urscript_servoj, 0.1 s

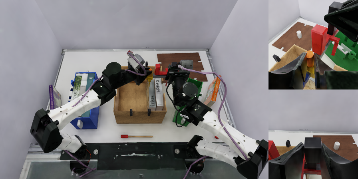R joints 44 54 47 17 42 -8, 311 -174 359, 99 1 13, 1 -100 1, 26. L joints -45 82 67 16 15 0, 306 -60 334, 50 -86 0, -86 -50 0, 15. Camera -162 15 944, 51 -1 -86, -1 -100 0
servoj([0.7652, 0.9505, 0.8290, 0.3014, 0.7397, -0.1322]) # right
rq_move(178) # right
servoj([-0.7896, 1.4340, 1.1616, 0.2779, 0.2614, 0.0018]) # left
rq_move(210) # left

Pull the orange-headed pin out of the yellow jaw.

servoj([0.7641, 0.9493, 0.8295, 0.3005, 0.7353, -0.1332]) # right
rq_move(255) # right
servoj([-0.7894, 1.4346, 1.1820, 0.2502, 0.2614, -0.0031]) # left
rq_move(255) # left
